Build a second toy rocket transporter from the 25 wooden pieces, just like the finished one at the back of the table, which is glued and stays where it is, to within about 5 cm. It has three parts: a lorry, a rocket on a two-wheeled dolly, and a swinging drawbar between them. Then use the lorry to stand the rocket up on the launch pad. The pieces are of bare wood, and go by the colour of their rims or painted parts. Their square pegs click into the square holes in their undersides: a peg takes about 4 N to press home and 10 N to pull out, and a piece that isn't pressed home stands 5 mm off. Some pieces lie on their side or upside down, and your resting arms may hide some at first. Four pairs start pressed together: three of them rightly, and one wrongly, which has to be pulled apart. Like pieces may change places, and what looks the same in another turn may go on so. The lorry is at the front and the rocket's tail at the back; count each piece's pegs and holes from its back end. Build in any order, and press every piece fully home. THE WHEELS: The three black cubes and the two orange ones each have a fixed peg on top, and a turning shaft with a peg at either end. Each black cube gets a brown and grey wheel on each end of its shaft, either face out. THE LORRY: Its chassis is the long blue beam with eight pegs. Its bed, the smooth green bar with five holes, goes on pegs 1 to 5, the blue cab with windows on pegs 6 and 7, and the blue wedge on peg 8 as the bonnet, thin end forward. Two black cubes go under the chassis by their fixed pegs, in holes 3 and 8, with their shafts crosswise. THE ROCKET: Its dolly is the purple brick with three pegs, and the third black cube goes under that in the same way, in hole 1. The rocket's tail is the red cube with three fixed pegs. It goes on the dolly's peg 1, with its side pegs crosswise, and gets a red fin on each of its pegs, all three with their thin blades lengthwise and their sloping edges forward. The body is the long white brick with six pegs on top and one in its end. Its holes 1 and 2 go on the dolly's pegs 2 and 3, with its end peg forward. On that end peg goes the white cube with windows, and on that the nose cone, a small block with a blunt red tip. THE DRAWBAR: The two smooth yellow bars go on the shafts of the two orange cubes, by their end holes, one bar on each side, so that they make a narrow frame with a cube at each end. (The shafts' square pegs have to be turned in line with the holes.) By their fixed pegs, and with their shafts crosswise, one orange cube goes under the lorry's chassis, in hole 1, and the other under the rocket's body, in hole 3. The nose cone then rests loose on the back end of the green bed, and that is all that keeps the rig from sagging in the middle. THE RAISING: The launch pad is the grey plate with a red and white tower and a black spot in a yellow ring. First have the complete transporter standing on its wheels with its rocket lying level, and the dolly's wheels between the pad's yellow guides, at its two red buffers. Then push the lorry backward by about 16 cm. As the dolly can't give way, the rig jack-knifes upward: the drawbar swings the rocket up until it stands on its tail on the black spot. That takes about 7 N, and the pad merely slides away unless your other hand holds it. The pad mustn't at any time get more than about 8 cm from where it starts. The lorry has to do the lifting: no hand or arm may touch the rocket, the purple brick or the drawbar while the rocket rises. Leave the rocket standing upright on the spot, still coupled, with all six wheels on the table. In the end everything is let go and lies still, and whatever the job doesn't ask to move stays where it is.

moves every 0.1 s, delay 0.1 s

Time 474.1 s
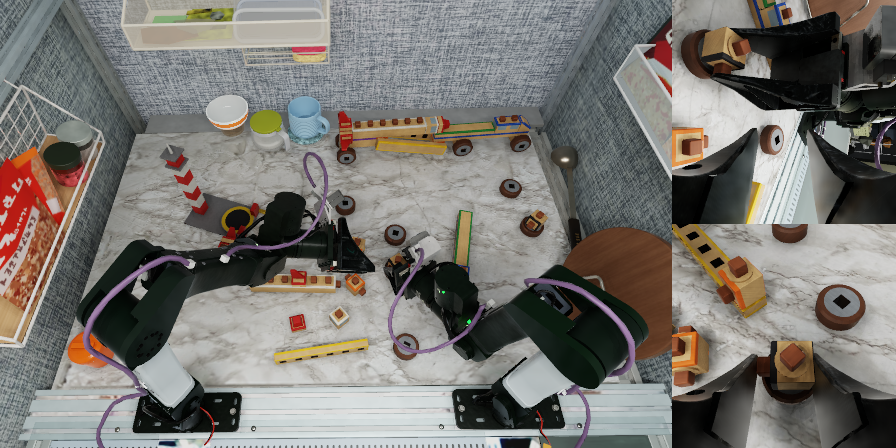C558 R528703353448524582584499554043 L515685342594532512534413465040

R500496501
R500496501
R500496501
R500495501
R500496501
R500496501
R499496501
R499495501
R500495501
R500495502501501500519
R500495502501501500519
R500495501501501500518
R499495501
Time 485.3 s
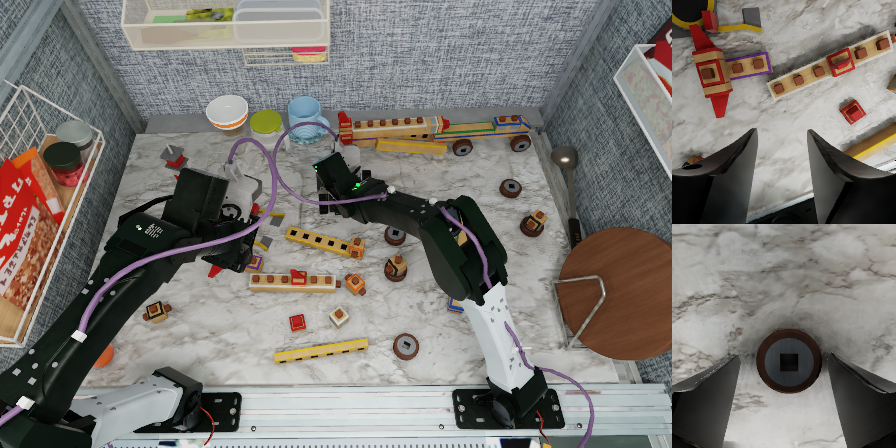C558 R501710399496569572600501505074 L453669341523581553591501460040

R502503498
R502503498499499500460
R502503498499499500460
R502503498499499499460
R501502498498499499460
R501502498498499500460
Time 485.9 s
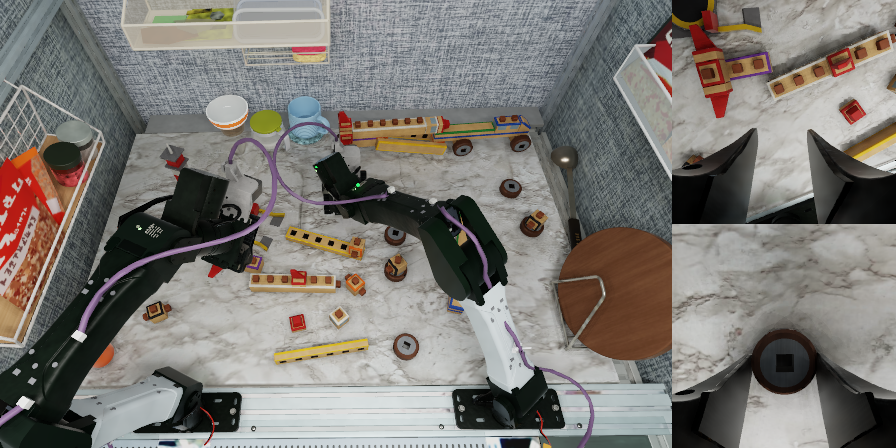C558 R501711399496569572600501505052 L453669341523581553591501460040

R501502498498499500460
R502487497499500500490 L511503506500507497500
R502472496 L523507512499514494500
R510467485499502500490 L531509516499518492500
R518462474498505500490 L536511517498520491500
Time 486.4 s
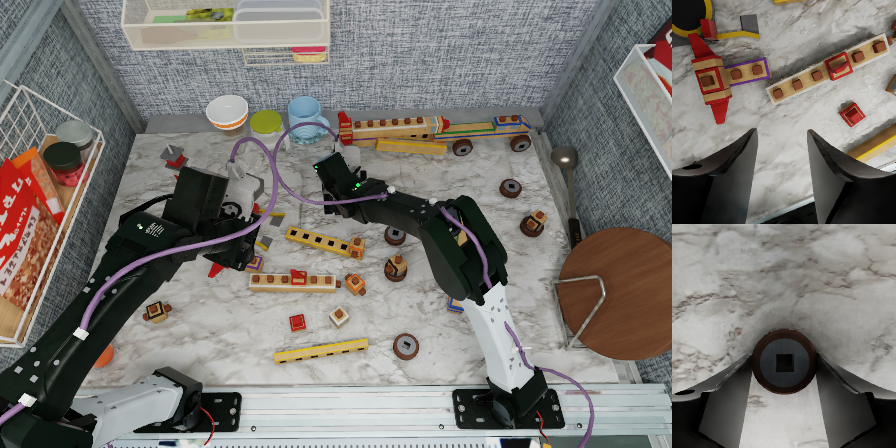C558 R502711399496570571600500505052 L455669343527581553590500455040

R524456466499507501490 L537509516499520490500
R528454461501509502490 L536506515501520489500
R529457461502510502490 L536504515501520489500
R529464459502511501490 L536504515501520489500
R519474469501508501490 L528502511501516491500
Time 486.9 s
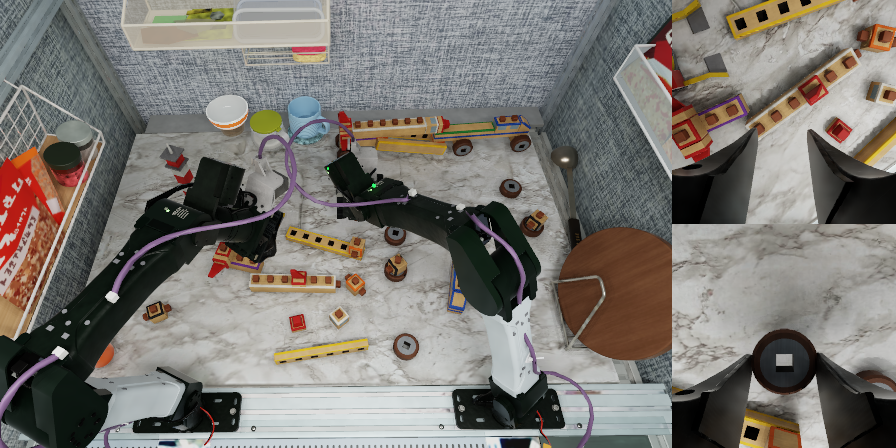C558 R511701388501572570600500498052 L465674349543579544579492439040

R519476468501508500490 L529499511502516490500
R521477466501508500490 L530496512503517489500
R528476458501509500490 L534498515503519488500
R521475467502508500490 L529498512502515490500
R521472468503508501490 L530495514503516489500
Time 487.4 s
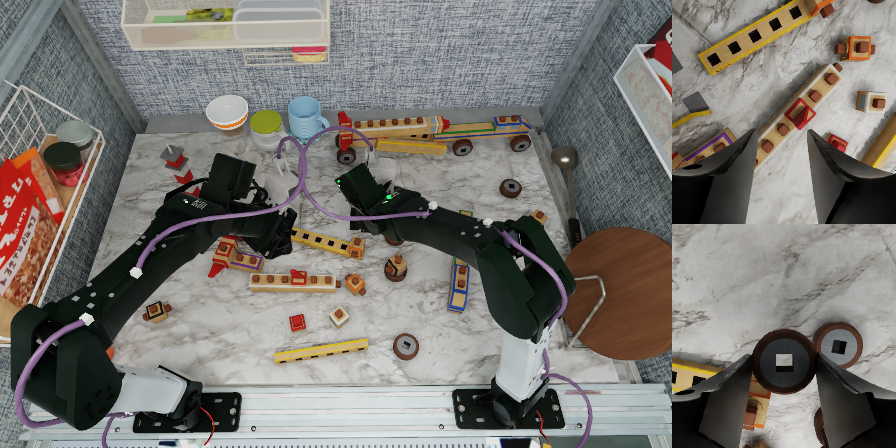C558 R519697377507572569599500490052 L473679352555575536567486427040

R522474467503508500490 L533490515505517488500
R528479460501509499490 L536490517505518487500
R530477457501509498490 L541494520505521485500
R530475458502510499490 L545496520506524483500
R528484461502509498490 L550496522507527481500
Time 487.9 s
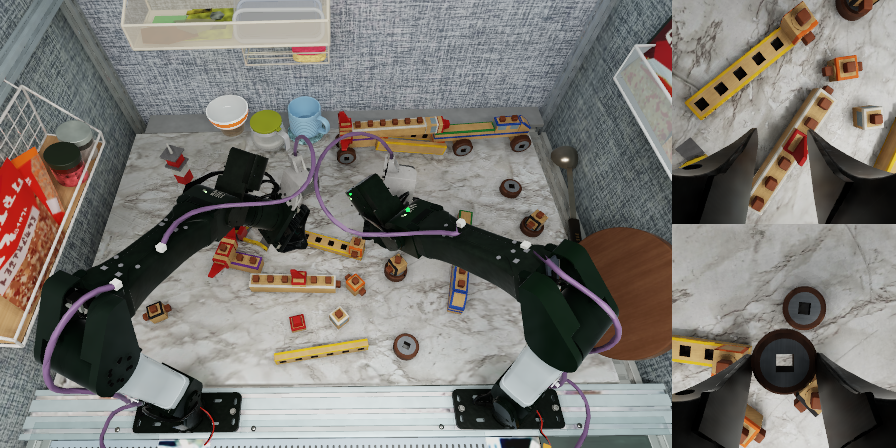C558 R526690366511571570598502482052 L482681358567569527553482417040

R525492464501508498490 L552495522508528480500
R517504473501506497490 L552493521509528479500
R511512479500505497490 L553492520510528478500
R507509486501503498490 L550491517510527478500
R505502492501503499490 L549491515509526478500
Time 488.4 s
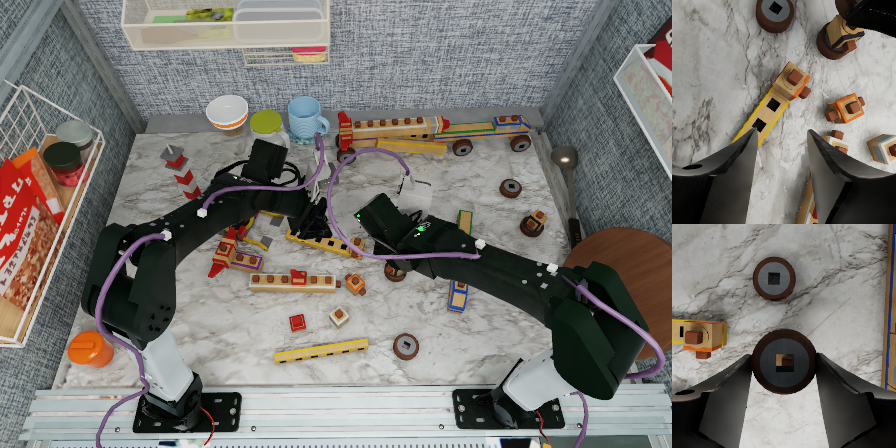C558 R532691356516571568597500476052 L497687368584554511524481405040

R504496496502502499490 L538489507507521483500
R503493498503502500490 L536488504506520484500
R503493498503502499490 L533488502505519485500
R503494498503502499490 L530488501505516486500
R503494498503502499490 L528493499503515487500
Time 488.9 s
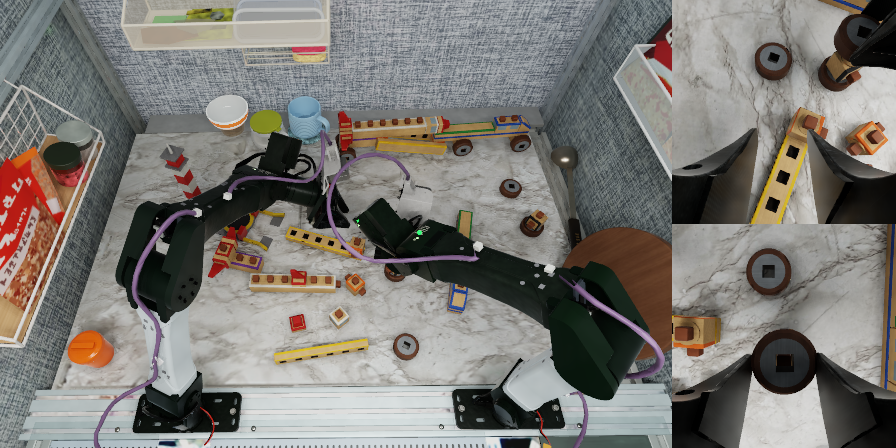C558 R532692355517571568597500476052 L506687374591542500507487401040

R502494498 L524495496502514489500
R502494497 L524494498502514489500
R502494497 L521493497502512491500
R502494497 L517495494501510492500
R502494497 L514497492500509493500
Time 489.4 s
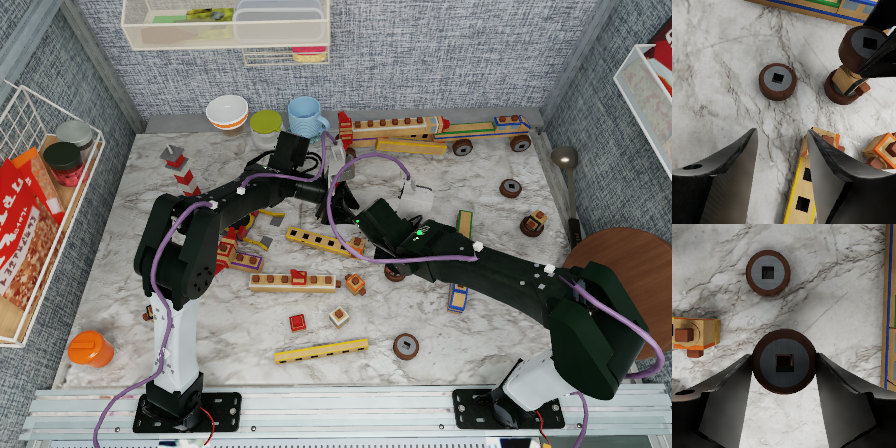C558 R532692355517571568597500475052 L511689376593535494497490401040

R502494497 L514499492499508494500
R502495497 L513504492498508495500
R503495498 L512505492498507496500
R504496498 L511501491498507496500
R504497498 L511497491498507495500
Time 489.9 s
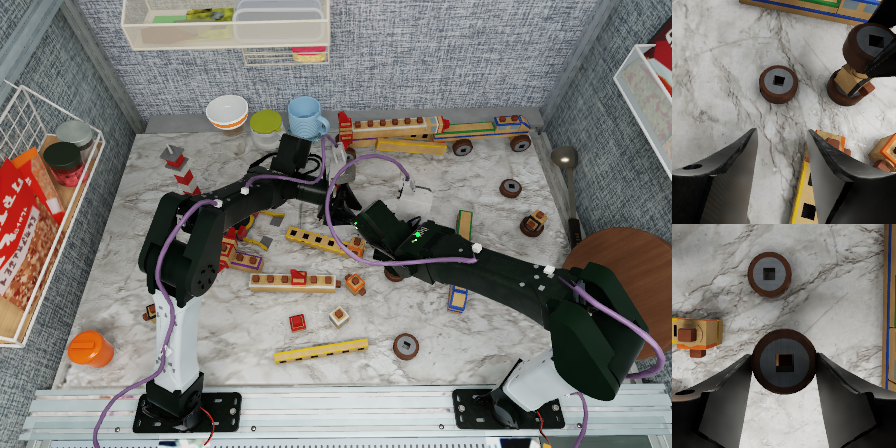C558 R532691355518569570597500475052 L512690377594534493495492400040

R503497498 L510495491498506495500
R503497498 L510496491498506496500
R503498498 L510497490497506496500
R503498498 L509498489496506497500
R503498498 L509498489496506497500
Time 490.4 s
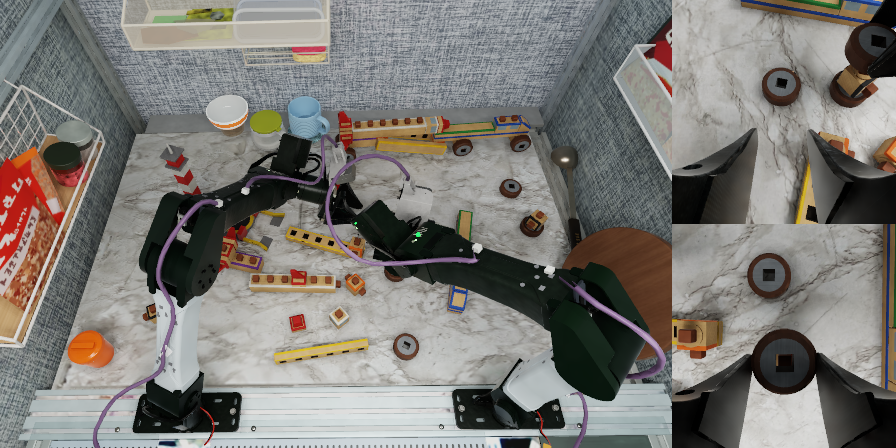C558 R532691355518569570597500474052 L512690377594533493495493400040

R503498498 L509498489496506497500
R503498498 L509498489496506497500
R503498498 L509498489496506497500
R503498498 L509498489496506497500
R503500498 L509498489496506497500
R502501499 L508498490497506497500
R501502499 L506498493497504498500
R501502499 L502497496498502499500
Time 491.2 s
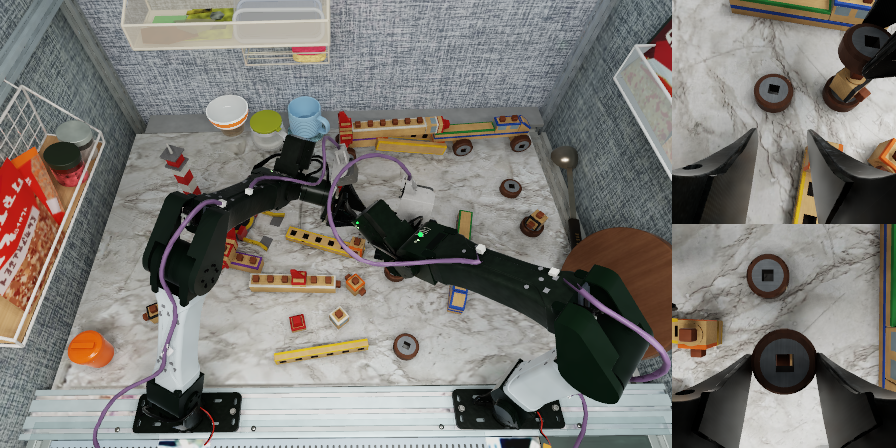C558 R532690355518569570597501474052 L514690375595530488490492401040

R501502499 L500497498
R501502499 L500498499
R501502499 L499498499
L499498499
L499498499
L499498499
L499498499
L500498499
L500498500
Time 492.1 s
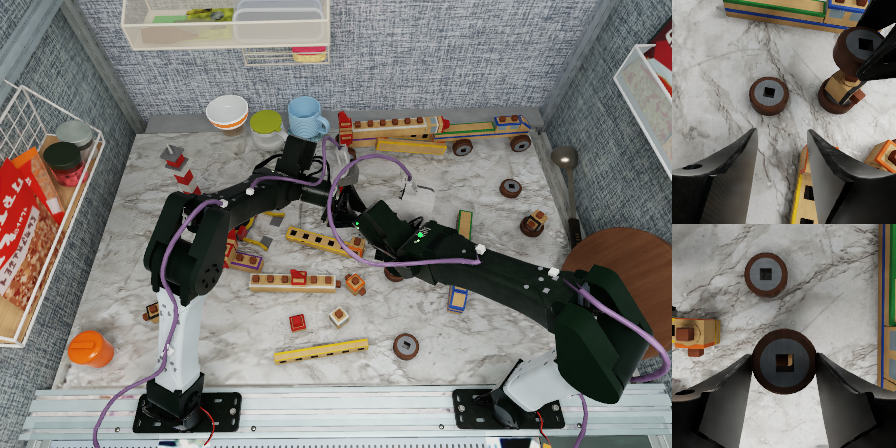C558 R532690355519569570597500474052 L515690374595530487489491401040

hold
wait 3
R498502499
R497504498
R496505497
R496506498
